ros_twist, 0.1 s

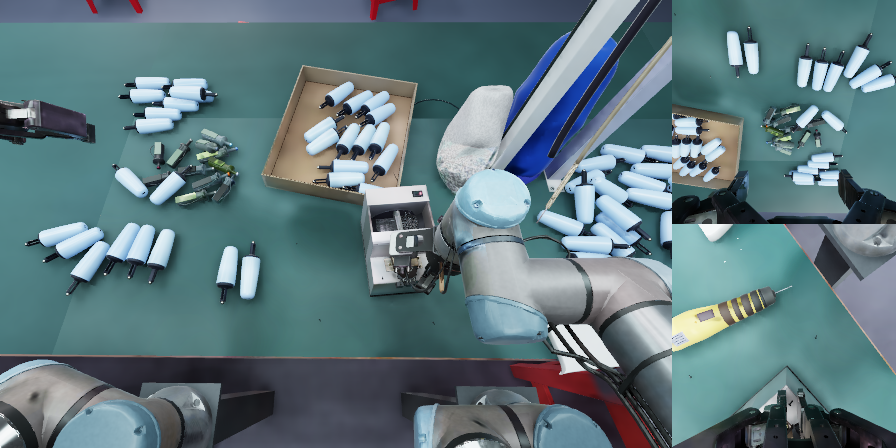R 283 -183 109, 0 0 -100, -79 61 0, 13. L 376 370 414, 48 -2 -88, 1 100 -2, 88. Camera 86 0 757, 43 1 -90, 1 -100 -1

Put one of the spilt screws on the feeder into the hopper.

right_twist: {linear: {x: 0.003, y: 0.003, z: -0.003}, angular: {x: 0.00, y: 0.01, z: 0.04}}
right_gripper: {position: 0.013}
left_twist: {linear: {x: 0.000, y: 0.000, z: 0.000}, angular: {x: 0.00, y: 0.00, z: 0.00}}
left_gripper: {position: 0.088}
